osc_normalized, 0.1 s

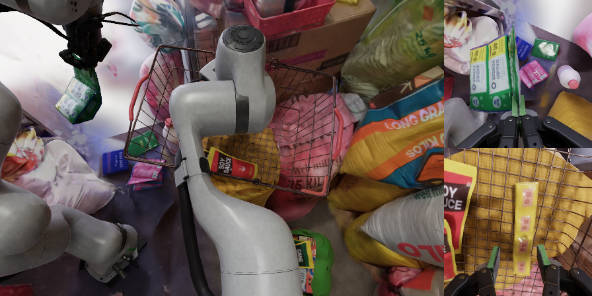R 500 123 499, 9 10 -99, 79 60 13, 54. L 357 502 589, -25 21 -94, 95 -11 -28, 4. Camera 184 -80 1122, 34 25 -91, 59 -81 0

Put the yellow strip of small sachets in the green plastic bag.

[0.009, 0.007, -0.042, 0.002, -0.006, -0.009, -0.20, 0.009, 0.048, -0.078, -0.004, 0.018, 0.050, 1.00]
